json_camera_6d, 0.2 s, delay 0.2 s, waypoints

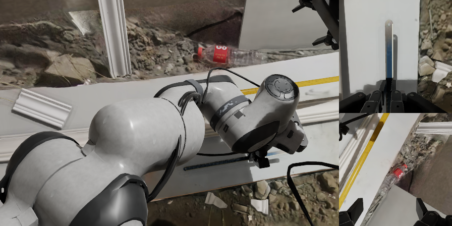R 311 -199 787, -34 7 94, -58 -80 -15, 86. L 237 123 976, 5 50 86, 16 85 -50, 12. Camera 963, 0 -47 -88
{"right": {"position": [0.311, -0.199, 0.787], "rotation": [-0.740, 0.593, -0.316, -0.578, -0.802, -0.149], "gripper": 0.086}, "left": {"position": [0.237, 0.123, 0.976], "rotation": [0.985, -0.165, 0.041, 0.163, 0.849, -0.502], "gripper": 0.012}}

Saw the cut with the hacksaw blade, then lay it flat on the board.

{"right": {"position": [0.276, -0.178, 0.794], "rotation": [-0.747, 0.588, -0.311, -0.575, -0.806, -0.143], "gripper": 0.046}, "left": {"position": [0.165, 0.112, 0.951], "rotation": [0.971, -0.231, 0.060, 0.217, 0.747, -0.628], "gripper": 0.000}}
